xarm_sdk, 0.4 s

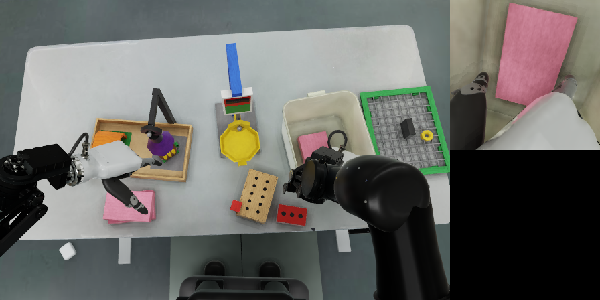R 371 -219 -36, -2 11 -99, 40 -91 -11, 91, tips 59 65 226, 66 179 212, 11 109 168, -6 123 161, -22 138 155. L 298 211 133, -34 -35 -87, 94 -16 -30, 91, tips -66 62 229, -74 177 215, -16 105 170, 1 120 164, 17 134 159. Camera 160 -10 869, 29 5 -96, 1 -100 -5
right.set_servo_cartesian([370.7, -218.8, -35.7, -173.8, -1.3, 23.9])
right.set_gripper_position(813)
right.move_thumb(58.6, 65.0, 226.2)
right.move_index(66.4, 179.0, 212.0)
right.move_middle(10.8, 109.2, 167.9)
right.move_ring(-5.8, 123.4, 161.1)
right.move_little(-22.4, 137.7, 155.4)
left.set_servo_cartesian([297.6, 211.2, 133.1, -160.9, 22.4, 88.1])
left.set_gripper_position(822)
left.move_thumb(-66.0, 62.1, 228.7)
left.move_index(-74.0, 177.4, 214.6)
left.move_middle(-15.7, 105.2, 170.0)
left.move_ring(0.8, 120.2, 164.3)
left.move_little(17.5, 134.2, 158.6)

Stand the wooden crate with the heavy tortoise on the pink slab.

right.set_servo_cartesian([368.1, -222.9, 32.2, -173.7, -0.5, 32.4])
right.set_gripper_position(840)
right.move_index(65.6, 178.4, 212.8)
right.move_little(-22.4, 137.7, 155.3)
left.set_servo_cartesian([297.6, 211.2, 133.1, -160.9, 22.5, 88.0])
left.set_gripper_position(847)
left.move_thumb(-65.2, 62.4, 228.9)
left.move_index(-73.8, 177.2, 214.8)
left.move_middle(-15.7, 105.2, 169.9)
